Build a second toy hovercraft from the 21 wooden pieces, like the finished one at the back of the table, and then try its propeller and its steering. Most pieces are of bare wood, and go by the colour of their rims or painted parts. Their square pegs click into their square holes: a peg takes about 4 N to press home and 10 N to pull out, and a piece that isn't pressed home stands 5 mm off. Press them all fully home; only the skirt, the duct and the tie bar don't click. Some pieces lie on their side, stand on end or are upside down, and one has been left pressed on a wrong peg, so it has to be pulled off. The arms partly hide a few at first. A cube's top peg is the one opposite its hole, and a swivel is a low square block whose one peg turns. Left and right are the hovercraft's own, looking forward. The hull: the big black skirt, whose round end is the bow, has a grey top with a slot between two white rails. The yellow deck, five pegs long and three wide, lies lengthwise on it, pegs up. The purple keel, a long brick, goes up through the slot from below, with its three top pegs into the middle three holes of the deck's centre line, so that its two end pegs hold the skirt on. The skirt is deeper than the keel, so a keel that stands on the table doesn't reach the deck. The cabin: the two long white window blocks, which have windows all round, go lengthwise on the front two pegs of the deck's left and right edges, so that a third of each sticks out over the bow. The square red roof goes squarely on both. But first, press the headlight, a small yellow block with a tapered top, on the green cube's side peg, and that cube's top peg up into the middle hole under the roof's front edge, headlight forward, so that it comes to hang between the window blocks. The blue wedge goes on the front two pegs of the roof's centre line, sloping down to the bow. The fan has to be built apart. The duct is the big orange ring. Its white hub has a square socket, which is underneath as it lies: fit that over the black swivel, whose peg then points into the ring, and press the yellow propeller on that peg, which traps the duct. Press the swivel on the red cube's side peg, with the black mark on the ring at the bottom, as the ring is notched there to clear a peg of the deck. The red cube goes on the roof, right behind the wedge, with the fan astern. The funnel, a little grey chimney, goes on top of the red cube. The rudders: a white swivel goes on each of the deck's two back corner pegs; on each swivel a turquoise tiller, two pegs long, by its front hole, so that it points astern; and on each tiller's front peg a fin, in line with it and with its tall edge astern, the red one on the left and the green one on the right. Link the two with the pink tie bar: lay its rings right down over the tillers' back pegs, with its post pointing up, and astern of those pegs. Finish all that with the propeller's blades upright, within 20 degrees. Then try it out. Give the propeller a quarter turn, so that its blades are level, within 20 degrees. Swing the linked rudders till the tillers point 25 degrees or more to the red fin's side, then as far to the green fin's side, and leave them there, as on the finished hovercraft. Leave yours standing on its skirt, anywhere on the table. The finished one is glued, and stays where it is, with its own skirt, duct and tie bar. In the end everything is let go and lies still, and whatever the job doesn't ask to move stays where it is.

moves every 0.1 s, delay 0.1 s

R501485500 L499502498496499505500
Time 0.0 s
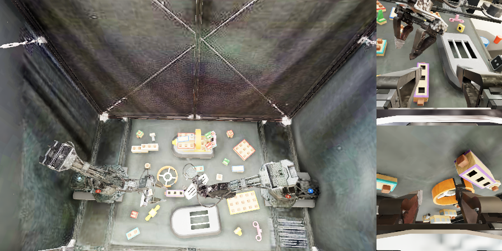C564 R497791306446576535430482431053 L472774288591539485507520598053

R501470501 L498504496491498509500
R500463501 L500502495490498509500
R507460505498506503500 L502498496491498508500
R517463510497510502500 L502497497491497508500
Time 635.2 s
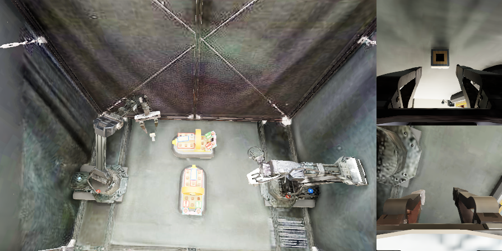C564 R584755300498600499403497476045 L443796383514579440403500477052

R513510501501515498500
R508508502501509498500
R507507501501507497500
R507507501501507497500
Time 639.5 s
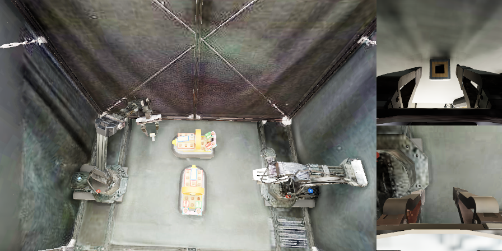C564 R591759300499600500400499504045 L443802381513579441402501479040

L500500500500500500460
L500500500500500500470
L499500500500500500470
L500500500500500500470
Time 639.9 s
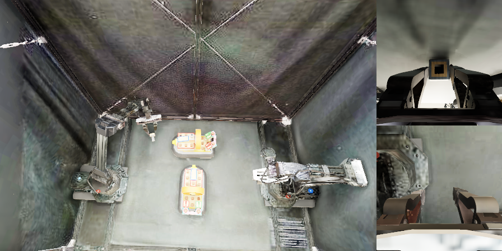C564 R591759300499600500400499504045 L443802381513579441402501480031

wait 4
R488500494497496505508 L503485498
R475499487493492510508 L505471496500499499490
R474499487493492510505 L506468497
R474497487494493510500 L516469492502497495490
R472495487494493511500 L525472486502495493490
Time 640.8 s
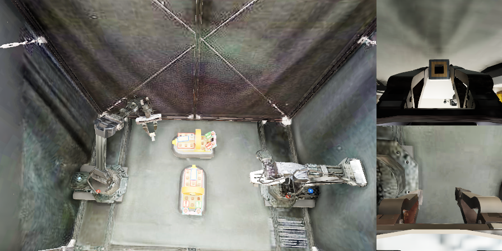C564 R584760296491599492401490496052 L445795379515578439402502479031

R469494485493492512500 L532473480502493491490
R477493490495495509500 L524480486502495494490
R476492490495495510500 L522480486501495493490
R472490489495495512500 L524478482500493493490
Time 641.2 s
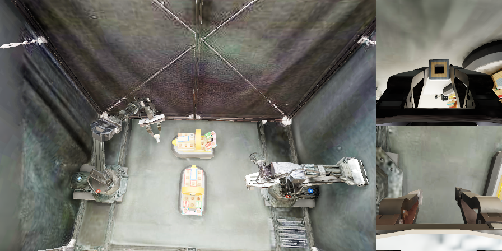C564 R576759292482597484402481490052 L454790373524577441404509473031

R466488486494494515500 L529474478500492491490
R475490490496496511500 L521480485501495494490
R475489490496496511500 L520480484500494493490
R471487489496495513500 L522478481499492493490
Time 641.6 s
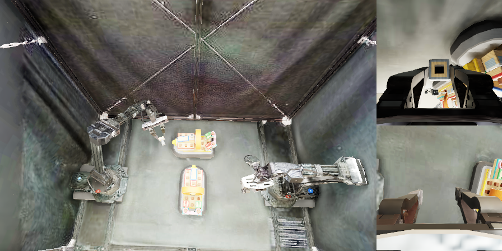C564 R568758288472593477406469487052 L462784366534574442407516467031

R466485488495495515500 L527473476499491491490
R475487491496496511500 L520479483500495494490
R474485492496497512500 L518479482499494494490
R470484491496497514500 L520476480497492493490
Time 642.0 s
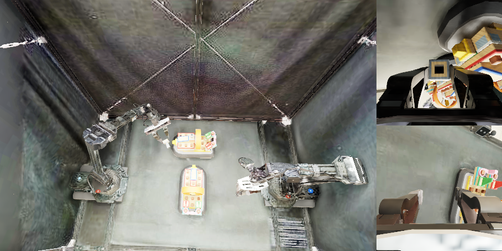C564 R560756284463588470411458485052 L469778359543571444411522459031

R464481491496497517500 L524472476497490491490
R474484493497498513500 L518480482498494493490
R474483495497499513500 L516479481498493493490
R469481495497499515500 L517476478496491493490
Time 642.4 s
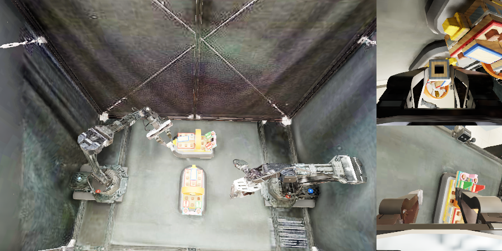C564 R552753281453581465417446485052 L475772352553565446417527451031

R463478494497500517500 L520471473495490492490
R474481496498500513500 L515478481497493494490
R473481498499501513500 L513478480496493494490
R468477499499501516500 L513476478494490493490
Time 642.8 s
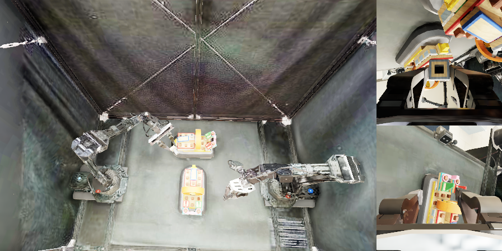C564 R543750280443573463425435488052 L480765345562559448424530443031

R464476500498502518500 L515472473493489492490
R461474503499504519500 L514471471491488492490
R458473507500506519500 L512470470489488492490
R464474507500506517500 L509474476490489493490
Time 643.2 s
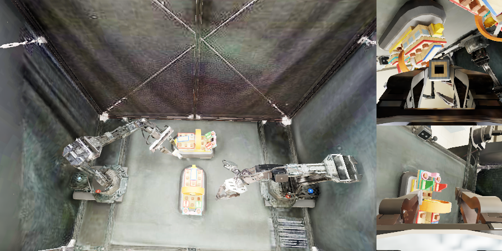C564 R531745280429561464438422492052 L485757335574548452435531430031

R465475511501507517500 L506476476490489494490
R463474515502509518500 L504476476489488494490
R468476514502509515500 L503479480490490495490
R469478519503511514500 L503487489493494496490
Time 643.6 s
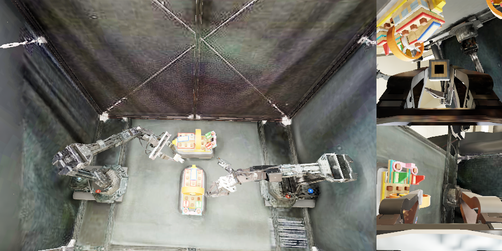C564 R519740284417549472450413497052 L486749326582538457446527420031

R468478524504513515500 L502494498496497498490
R474480521504511513500 L502497502
R476483525505513511500 L501498501
R475485529506515510500 L502498502
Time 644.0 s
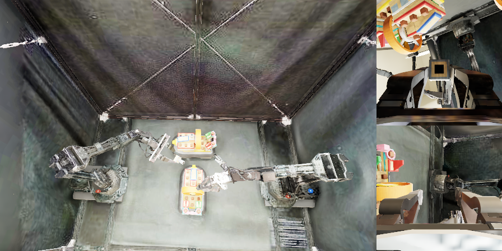C564 R510738290409539485460408500052 L487748325584535458448526418031

R481485524506512508500 L502498502
R484487527507514507500 L501498502
R484490533508517506500
R488490526506513504500
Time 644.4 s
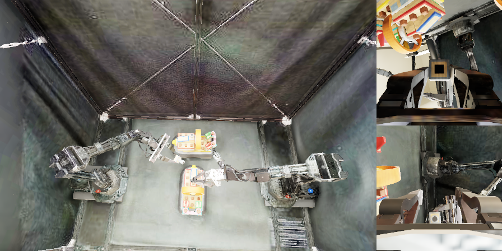C564 R503738300406534504466406499052 L487748325584535458449525418031

R492494527505514502500
R493496532506517502500
R494495525506513502500
R497496523506512500500
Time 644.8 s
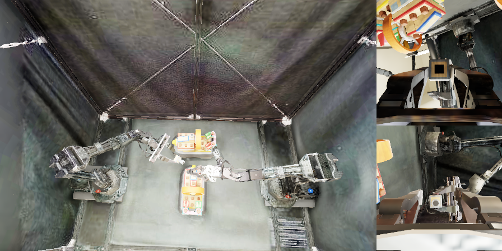C564 R501741309409534522465406500052 L487748325584535458449525418031

R499497523507512499500
R500496522506512499500
R500494516505508500500
R496493511503505501500
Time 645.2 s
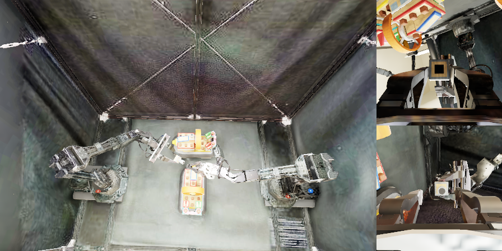C564 R501744316414536536461408499052 L487748325584535458449525418031

R493493509503503501500
R493492510503503501500
R493491511503503501500
R494491511503502502500
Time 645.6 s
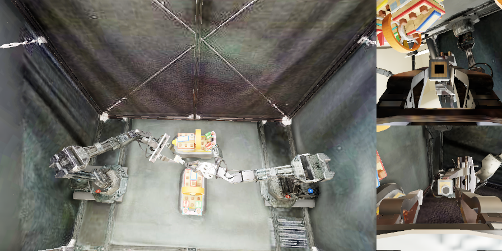C564 R499746318415537539460408499052 L487748325584535458449525418031

R495490511503502502500
R495490513503503502500
R495489513502503502500
R497488511502502502500
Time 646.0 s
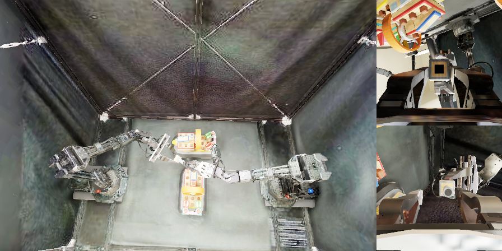C564 R497748319416537540459409499052 L487748325584535458449525418031

R499487508502502502500
R499486507502501502500
R499486506502501502500
R499486506502501503500
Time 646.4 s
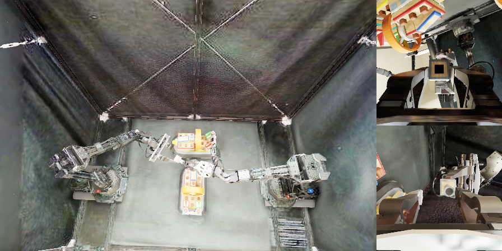C564 R497748320417538541458409499052 L487748325584535458449525418031

R499486505502501503500
R500488505501501503500
R500489504
R500493502
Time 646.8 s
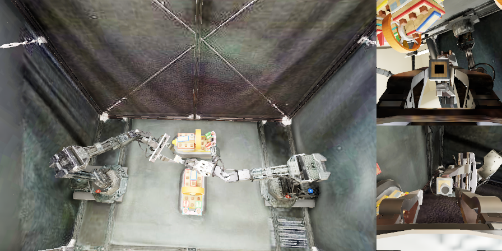C564 R497746321416535542460408498052 L487748325584535458449525418031

R500496500
hold
hold
hold
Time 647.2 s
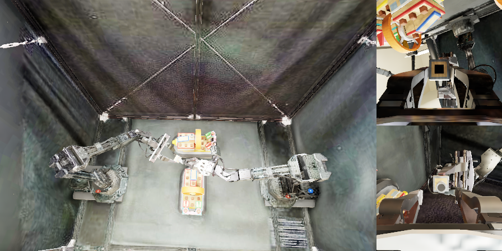C564 R497745321416535542461408498052 L487748325584535458449525418031

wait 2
R498502502
R495503503
R493503504
R492506505
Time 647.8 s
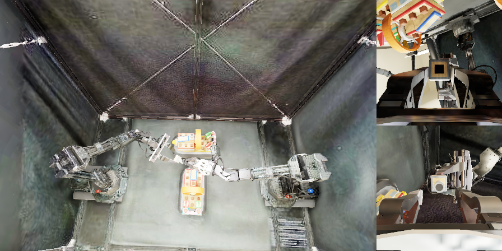C564 R496744322416534542462408498052 L487748325584535458449525418031

R492508504
R492507504
R492507504
R492507505
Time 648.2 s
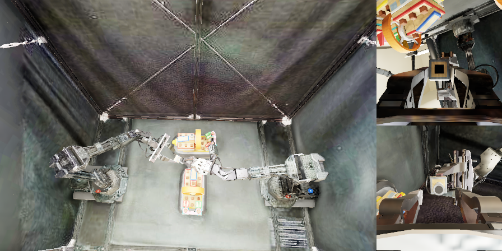C564 R493745323416534542462408498052 L487748325584535458449525418030

R492508505
R492508504500500498500
R492507504
R492507504
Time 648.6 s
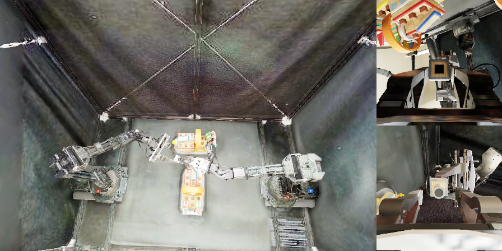C564 R491746324416534542462408498052 L487748325584535458449525418030

R495507503
R497505502
R495506501
R494507503
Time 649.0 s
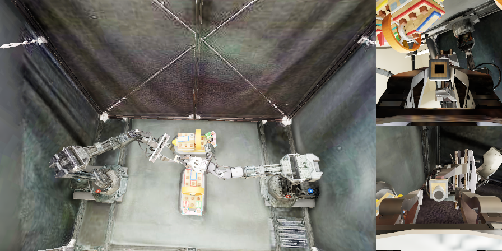C564 R490747325416534542461408499052 L487748325584535458449525418030

R495506503
R495506504
R493506504
R492506504
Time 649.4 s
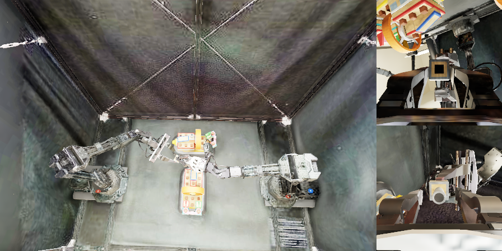C564 R488747326416535542461408498052 L487748325584535458449525418030

R492507504
R494506503
R497505502
R498504501
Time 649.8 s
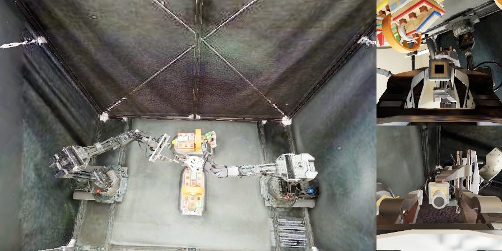C564 R486748327416535542461408498052 L487748325584535458449525418030

R498504500
R498504500
R499504500
R499503500
hold
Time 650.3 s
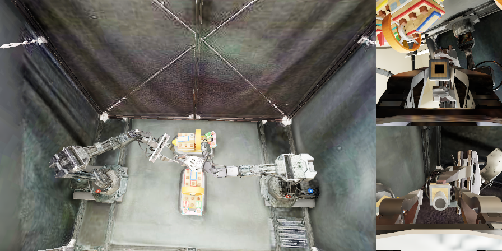C564 R486749327416535542460408498052 L487748325584535458449525418030

hold
hold
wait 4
R500500500500500500460
R500500500500500500460
